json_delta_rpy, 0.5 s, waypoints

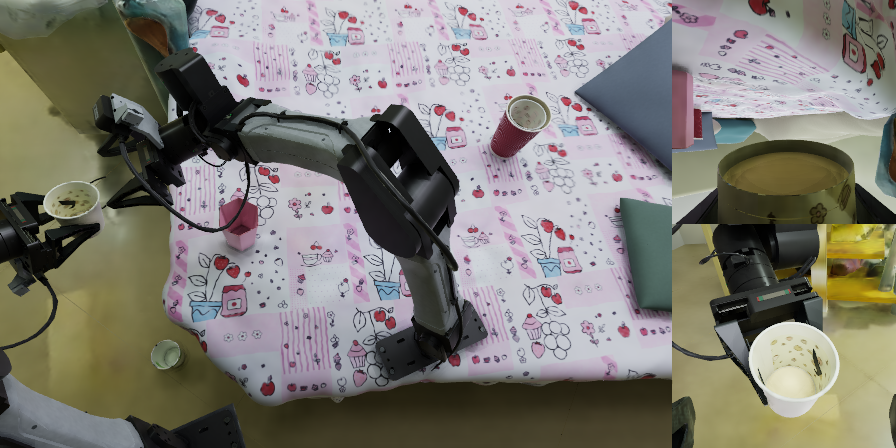R 388 164 656, -3 96 -27, 100 1 -8, 97. L 383 247 581, 31 -82 -48, 93 37 -3, 58. Camera 5 19 1161, 35 -23 -91, -39 -92 8

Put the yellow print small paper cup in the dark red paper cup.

{"right": {"position": {"x": 6.7, "y": 4.3, "z": -4.3}, "rotation": {"roll": 0.5, "pitch": 0.1, "yaw": 0.3}}, "left": {"position": {"x": -1.5, "y": -3.8, "z": 12.4}, "rotation": {"roll": -1.0, "pitch": -1.8, "yaw": 0.0}, "grip": 0.58}}
